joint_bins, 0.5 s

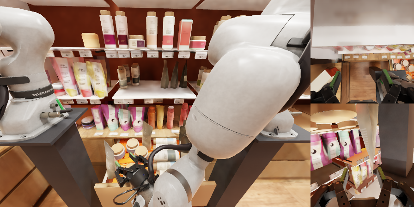R joints 132 85 -10 -83 -89 105 -3, -91 129 382, 72 69 -9, -67 73 13, 68. L joints 27 -86 32 -157 15 97 39, 137 683 956, 49 -1 -87, 1 -100 2, 91. Camera -427 -3 851, 89 -3 -46, -2 -100 1

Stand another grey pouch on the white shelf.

127 132 127 134 127 130 126 190 128 128 128 128 128 128 128 255
